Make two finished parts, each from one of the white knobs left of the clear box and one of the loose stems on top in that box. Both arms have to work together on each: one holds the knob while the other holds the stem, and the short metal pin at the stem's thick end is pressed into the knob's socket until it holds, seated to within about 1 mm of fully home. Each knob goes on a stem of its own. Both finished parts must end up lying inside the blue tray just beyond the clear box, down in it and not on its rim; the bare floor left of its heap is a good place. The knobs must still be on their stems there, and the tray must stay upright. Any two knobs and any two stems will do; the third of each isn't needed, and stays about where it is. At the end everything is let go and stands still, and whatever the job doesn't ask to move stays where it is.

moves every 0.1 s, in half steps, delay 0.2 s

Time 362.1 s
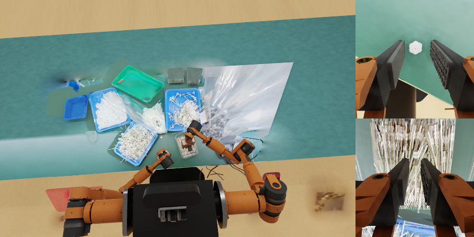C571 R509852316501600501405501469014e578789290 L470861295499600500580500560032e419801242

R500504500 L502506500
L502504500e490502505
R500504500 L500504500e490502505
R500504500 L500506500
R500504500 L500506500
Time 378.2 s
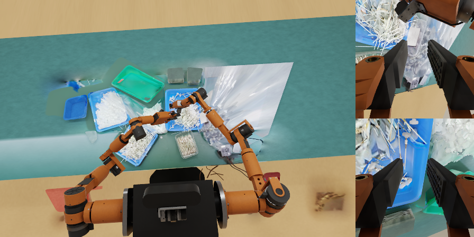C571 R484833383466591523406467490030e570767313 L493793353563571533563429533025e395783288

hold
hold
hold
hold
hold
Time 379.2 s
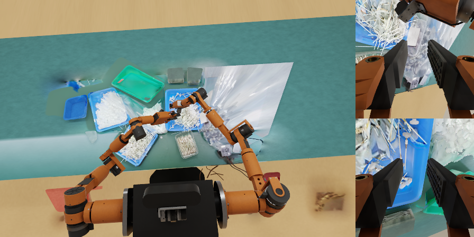C571 R484833383466591523406467490030e570767313 L493793353563571533563429533025e395783288

done
